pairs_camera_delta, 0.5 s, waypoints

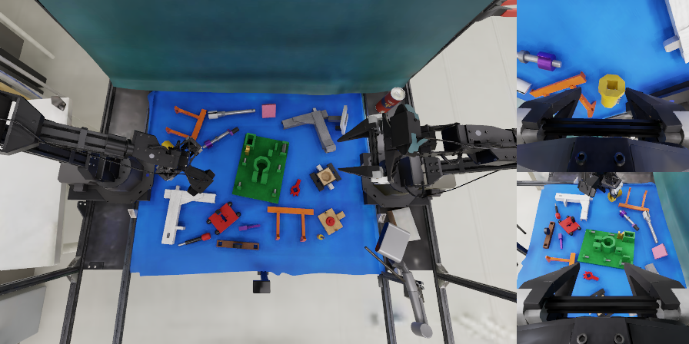R 204 -42 527, -82 8 57, 3 -98 19, 65. L -260 -46 751, -20 -7 98, -70 71 -10, 65. Camera 801, 2 -21 -98

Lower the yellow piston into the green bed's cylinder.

R: position x=+0 y=+0 z=+0 rotation rx=+0.2 ry=-0.1 rz=-0.1 | L: position x=-16 y=-2 z=+8 rotation rx=+1.0 ry=-4.2 rz=+3.6
